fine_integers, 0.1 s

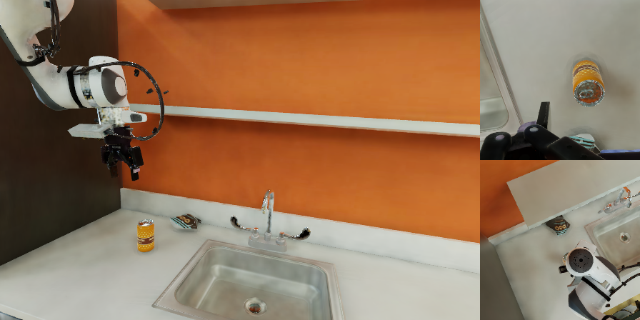R 518 157 280, 9 -7 -99, 16 99 -5, 87. Camera -82 -369 493, 95 26 -18, 27 -96 6
51756,15735,28047,2445,30307,-943,8660

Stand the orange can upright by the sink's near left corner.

55923,15109,19660,1015,29762,-362,8660
